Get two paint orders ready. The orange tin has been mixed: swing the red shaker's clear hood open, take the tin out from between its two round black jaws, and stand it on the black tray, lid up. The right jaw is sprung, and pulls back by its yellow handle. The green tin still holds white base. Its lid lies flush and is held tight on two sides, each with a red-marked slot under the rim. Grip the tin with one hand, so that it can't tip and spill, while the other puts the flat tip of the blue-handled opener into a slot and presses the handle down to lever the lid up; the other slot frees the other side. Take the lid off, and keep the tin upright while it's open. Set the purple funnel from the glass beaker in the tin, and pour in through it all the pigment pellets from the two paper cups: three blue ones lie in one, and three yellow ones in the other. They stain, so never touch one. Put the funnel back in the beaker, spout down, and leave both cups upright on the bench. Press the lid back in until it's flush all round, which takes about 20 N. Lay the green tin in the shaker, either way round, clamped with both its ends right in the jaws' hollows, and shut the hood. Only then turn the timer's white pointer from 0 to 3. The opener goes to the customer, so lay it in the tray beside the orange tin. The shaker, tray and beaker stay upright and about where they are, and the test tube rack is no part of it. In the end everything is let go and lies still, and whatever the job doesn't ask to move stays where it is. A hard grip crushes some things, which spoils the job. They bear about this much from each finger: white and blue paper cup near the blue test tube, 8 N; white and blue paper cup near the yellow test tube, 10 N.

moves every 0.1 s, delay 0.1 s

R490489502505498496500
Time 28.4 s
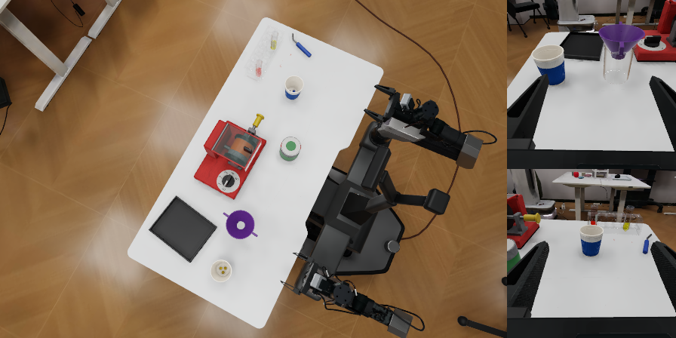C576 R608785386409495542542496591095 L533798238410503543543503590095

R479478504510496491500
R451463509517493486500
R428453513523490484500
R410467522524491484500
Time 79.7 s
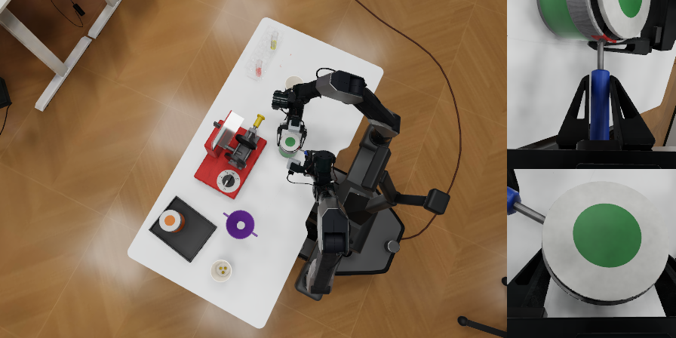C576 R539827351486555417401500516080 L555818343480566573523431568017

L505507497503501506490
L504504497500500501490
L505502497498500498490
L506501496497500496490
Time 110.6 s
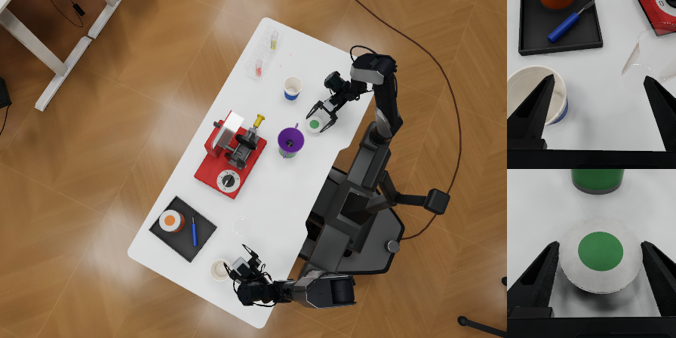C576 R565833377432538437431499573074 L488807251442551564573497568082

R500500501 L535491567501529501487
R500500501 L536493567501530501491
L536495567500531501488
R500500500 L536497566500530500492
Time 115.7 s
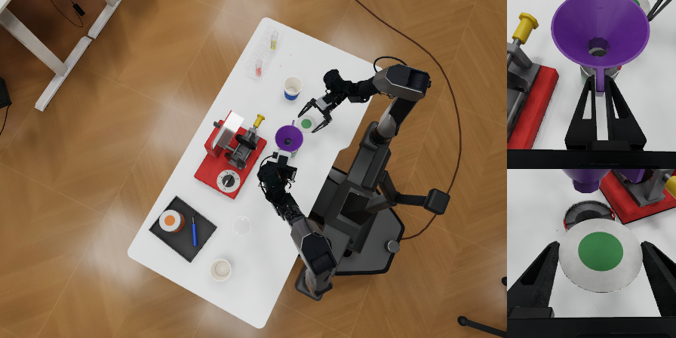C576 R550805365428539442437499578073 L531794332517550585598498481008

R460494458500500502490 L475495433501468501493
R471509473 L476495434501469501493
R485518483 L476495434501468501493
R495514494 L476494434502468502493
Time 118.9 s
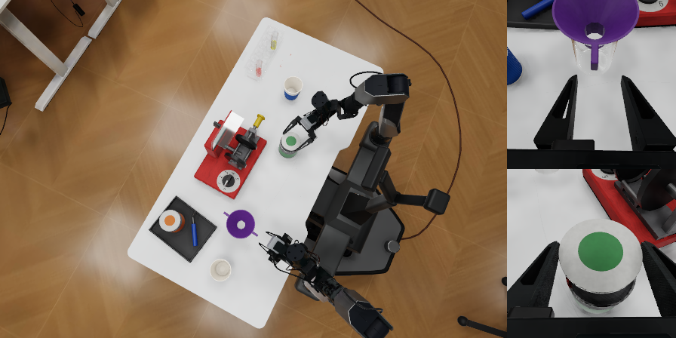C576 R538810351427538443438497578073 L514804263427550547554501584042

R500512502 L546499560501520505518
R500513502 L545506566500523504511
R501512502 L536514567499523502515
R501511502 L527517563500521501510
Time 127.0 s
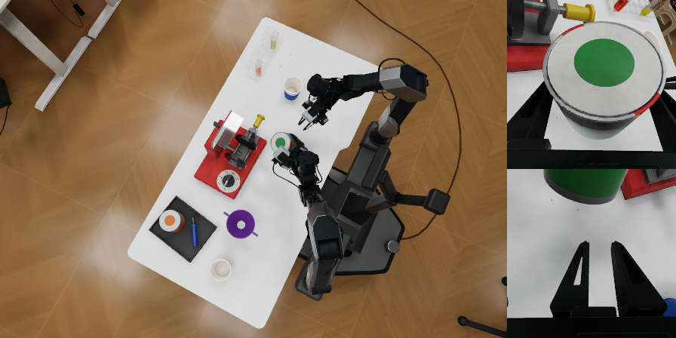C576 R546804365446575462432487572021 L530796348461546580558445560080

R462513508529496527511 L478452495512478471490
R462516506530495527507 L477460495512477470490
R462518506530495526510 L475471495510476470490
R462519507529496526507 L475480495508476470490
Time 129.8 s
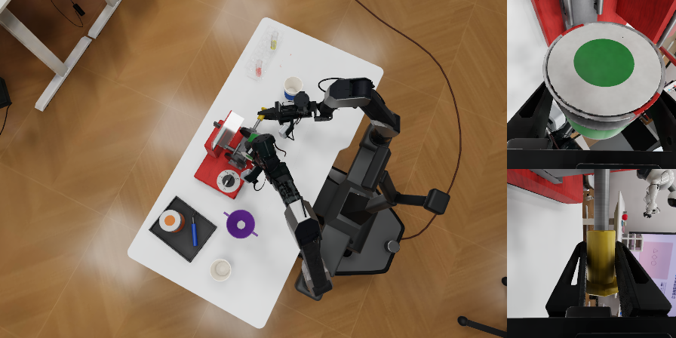C576 R508817380403525498475404513024 L504795341471580553426447541080

R505500510500503499490
R505500511500503499490
R505500511501503499490
R505500511501503499490
R505500510500503499490
R505500510500503499490
R505500511501503499490 L493512504
R505500511501503499490 L485524508
R505500510500503499490 L481534509
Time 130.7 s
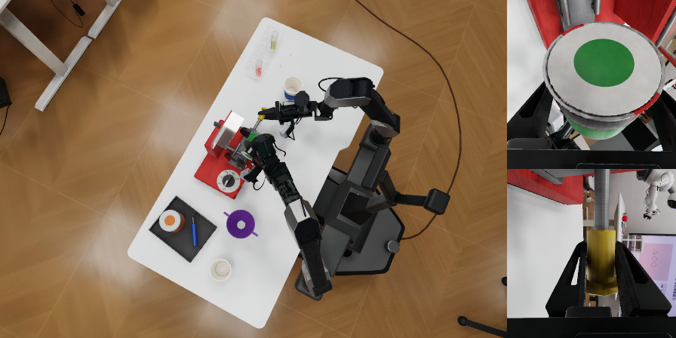C576 R508817380403525498475404513024 L502797343470578554427445540080

R505500510500503499490 L480537508
R505500511501503499490 L482533508
R505500511500503499490 L484529507
R505500510500503499490 L486524505
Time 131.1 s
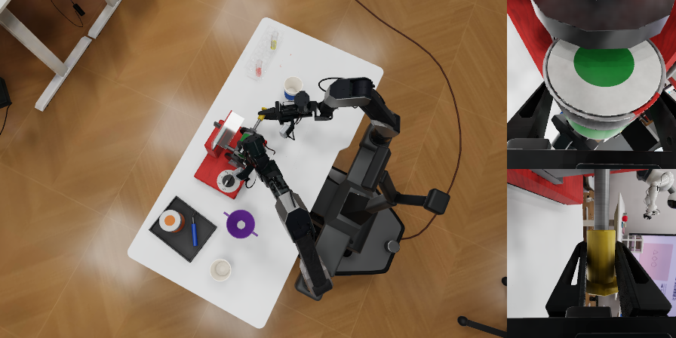C576 R508817380403525498475404513024 L495809346470579553427445540080

R505500511501503499490 L489520504
R505500511501504499490 L491516503
R505500510500504499490 L492513503
R502500504500503499490 L493507499
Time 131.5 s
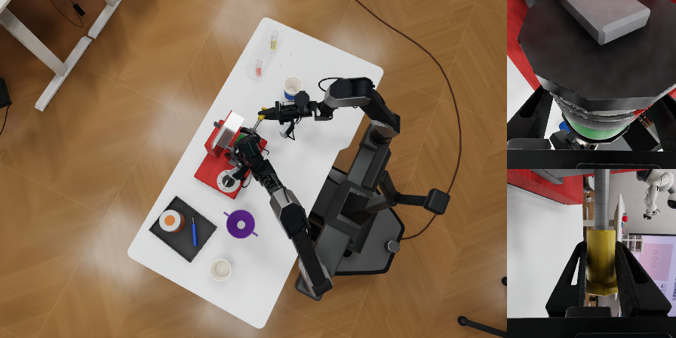C576 R508817380403525498475404513024 L492815347471580553426446541080

R498500498501503499490 L495504495
R495500493501503499490 L494503493
R494500490 L494503491
R494500490 L493503490
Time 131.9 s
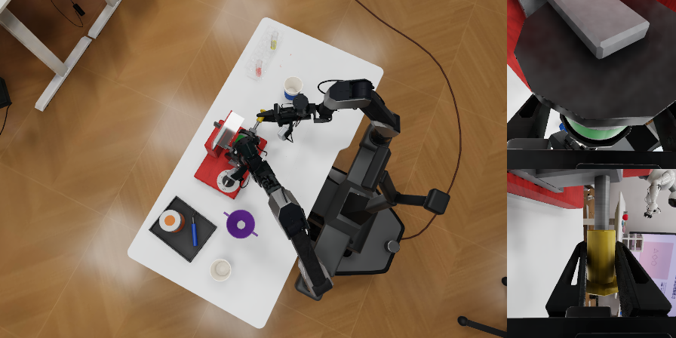C576 R506817377403526500475404513024 L491816346472579554427446541080

R494500491 L493503490
R495500492 L495503493
R496500494 L496503496
R497500495 L498503498
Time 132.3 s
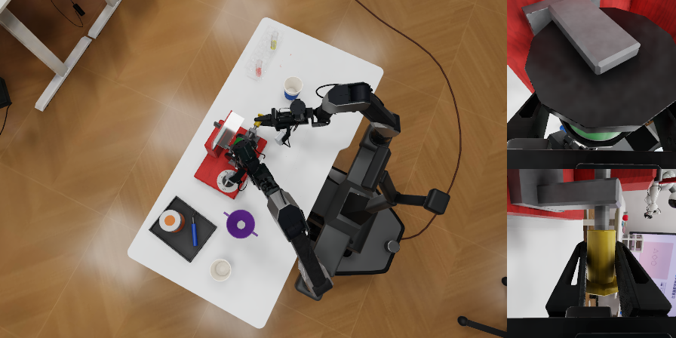C576 R504817373403526501474404513024 L489816344471579554426446541080

R497500494 L499503499
R497500497500501500522 L499503500500500499514
R497500498499500500522 L499503500500499499512
R498500499499500500517 L499503499499499499508
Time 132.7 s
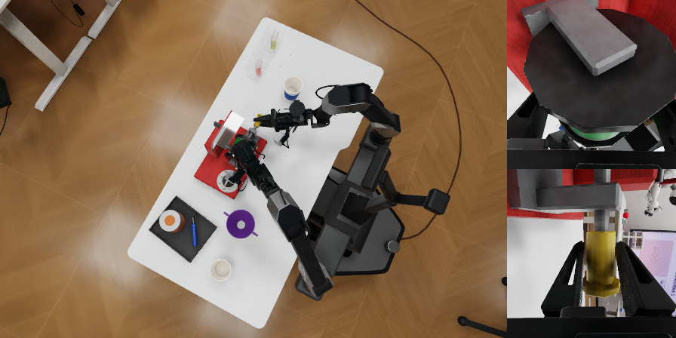C576 R504817373404526502474404513035 L489815344471579554427445540086

L501506497
L501505498
L501505498
L501503499
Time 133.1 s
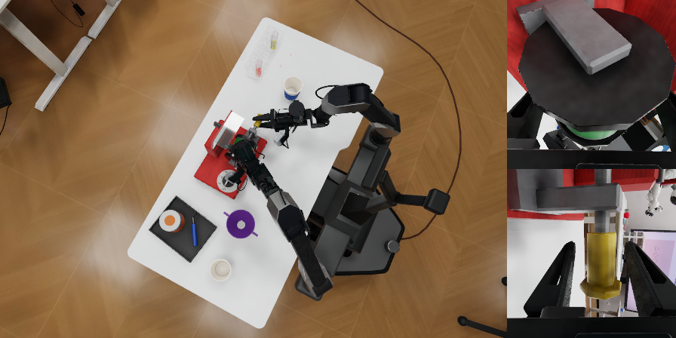C576 R504817373404527502474404513045 L489815344471579554426445540091

hold
hold
hold
hold
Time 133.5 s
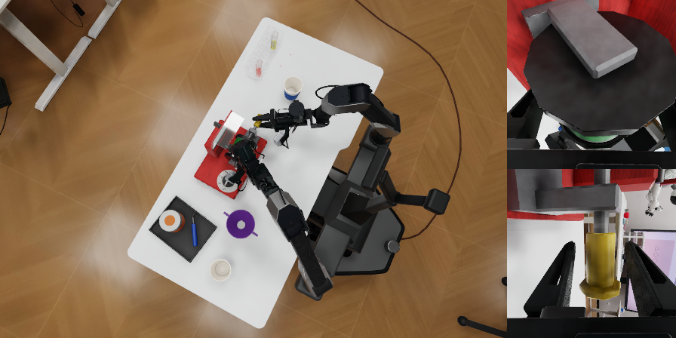C576 R503817373404526502474404514045 L489816344471579553426446540091

hold
R509498500 L504494498
R518496499 L508488496
R522481496491497501500 L515475494
R521465493482495503500 L520464492
R509450492471493505493 L520462490501504503500
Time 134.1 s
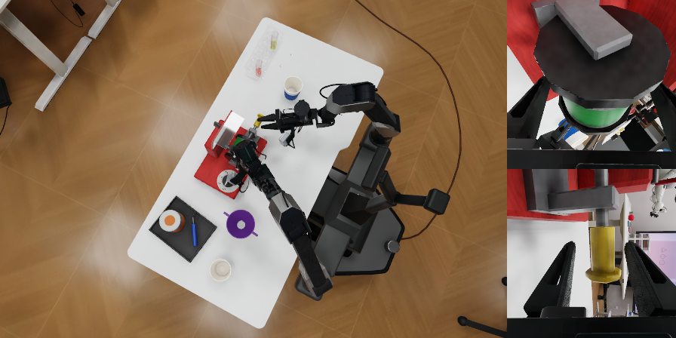C576 R509814370404527496473406522045 L491811342471580552425447540091

R498445492463491504493 L516465487501507504500
R482450497460492502491 L495478473498518511492
R473456501460493501495 L476490463495529517492
R467462504460493500493 L460497453494530520489
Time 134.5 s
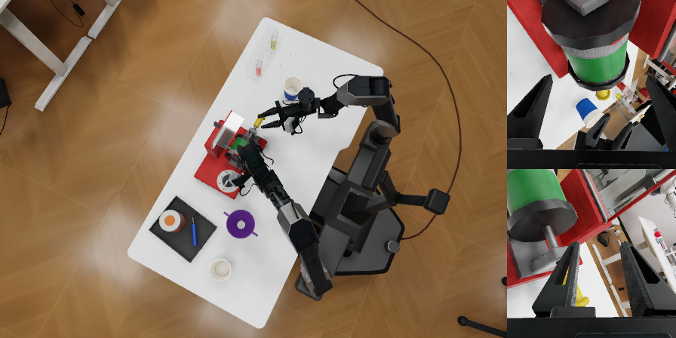C576 R507794365405515472470430565036 L495800335474578557443440556086

R464467506460492499495 L458498452495530520493
R463466506462493500492 L461499450495530521489
R464464506465493500494 L461500448495529522492
R467472501477495501500 L464503446496529522488
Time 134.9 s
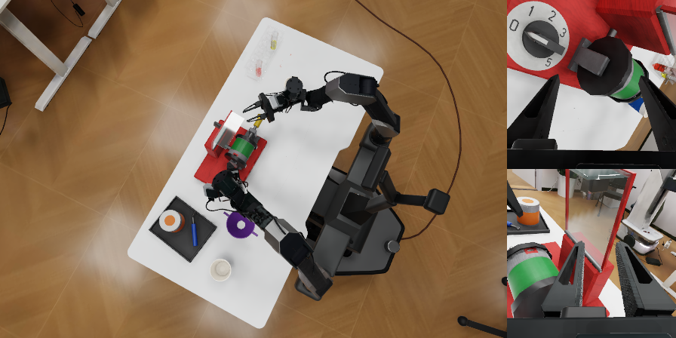C576 R492778365410494456457485589025 L478800315480575563504436577070

R469481498488498502500 L465505444497528522491
R471491492495499500500 L466510442497527523487
R472495489 L467513442497527524491
R484497490 L468520443497526523489
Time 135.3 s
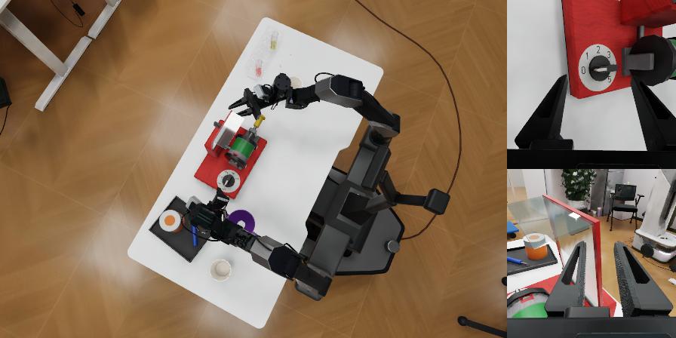C576 R482772365411488456456494590025 L467802297482571568553449567057

R494499496 L467524444497525522492
L466527447498525523489
L466530448498525523492
L469532453498522520490
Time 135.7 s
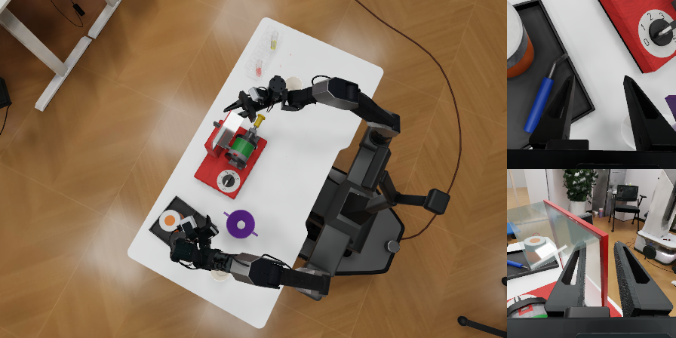C576 R479772363412488455455494589025 L456811276486568572590478538043

L471532458499520519493
L480532479499512511500
L488533497500504503500
L497519506
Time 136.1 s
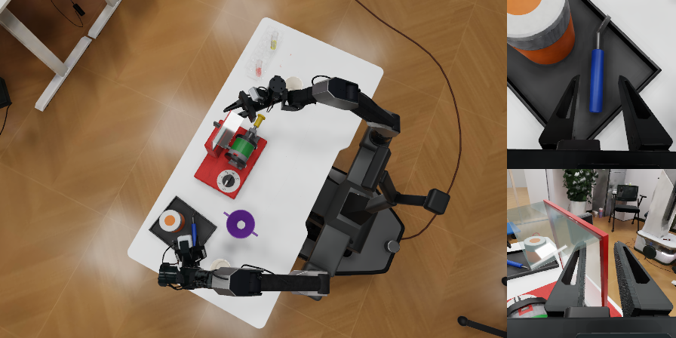C576 R479772363412488455455494589025 L446825263489566574599499516034

L501507505
L501500504
L501499503
L501499503
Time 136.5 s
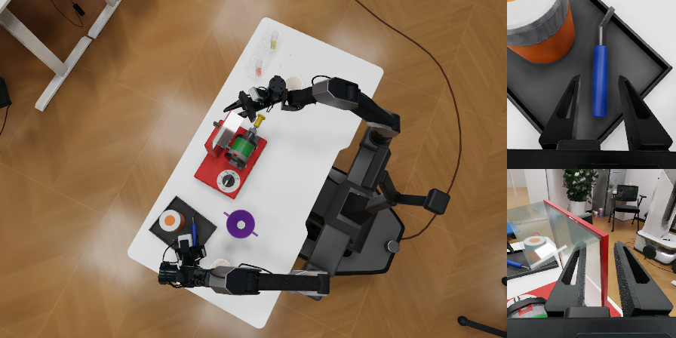C576 R479772363412488455455494589025 L446827264489567574599498516034

L501499503
L500498503
L500499502
hold
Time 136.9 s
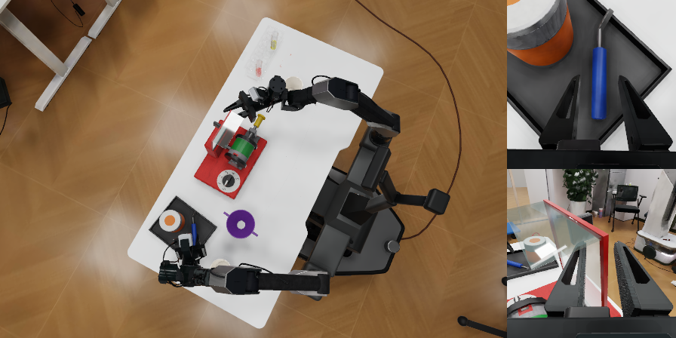C576 R479772363412488455455494589025 L446827264490566574599499515034

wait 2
R506502496508501503495 L500508504
R512504493516502506500 L500517508
R522508488527503510490 L502522510500501499500
R530506482536502514493 L502523510
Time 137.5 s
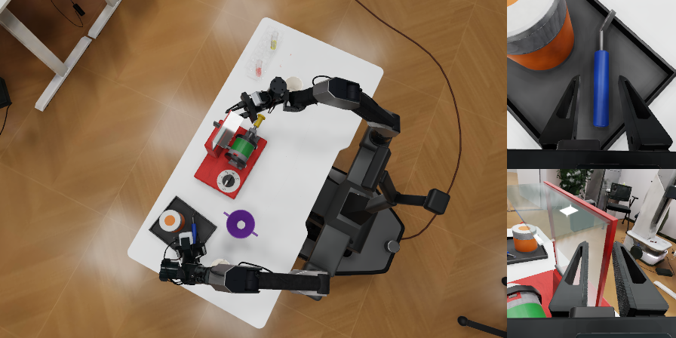C576 R481775363410491458461475589019 L445830267489566574599501514034

R534511476539500514500 L501519506
R534517474539499513500 L501515504
R533526474538498512500 L500508501499500499473
R531533474539497511500 L501505500499500499473
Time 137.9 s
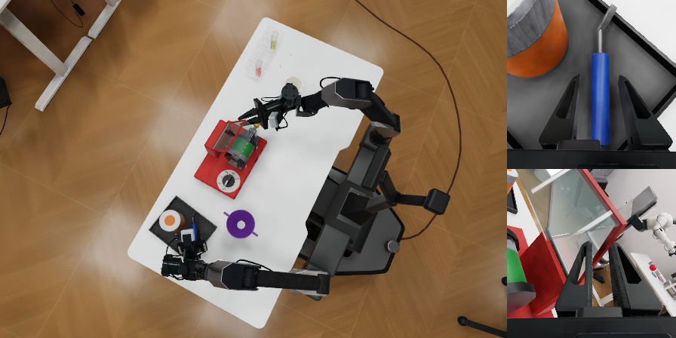C576 R492781358409496460477423560015 L446835269490566575599500513028

R526541478537496510500 L501504499499500499485
R523545483534496508500 L500504499499500500492
R516540490525497505500 L499501495499500500492
R511534494518497502500 L498499491499501499492
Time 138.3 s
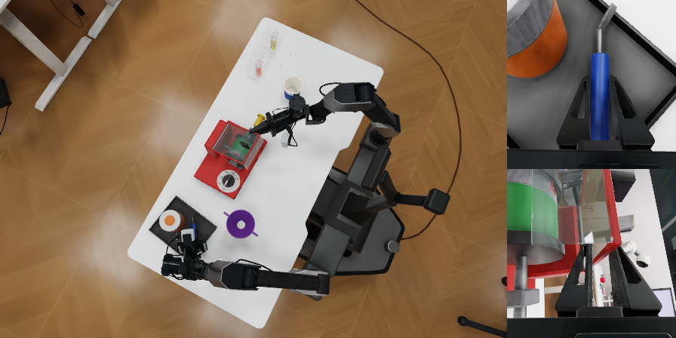C576 R501796353409504458490401512014 L446835269490566575599500513016

R507525497513497502500 L497500488
R505522498510498502500 L494500486500500500490
R503515499506498501500 L495503485
R503510499 L495504486500500499490
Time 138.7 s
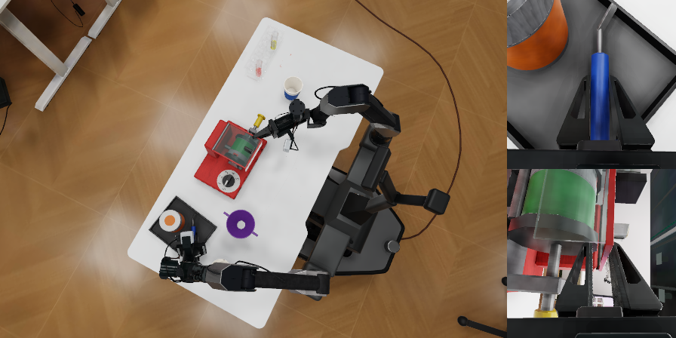C576 R503804352409507458496400492014 L445835266492566574599501510016

R508507501500499497500 L497504490500500499518
R513505502499499497500 L497504494500499499518
R518502505499498497500 L499494495500499500514
R521499507498498498500 L499484495
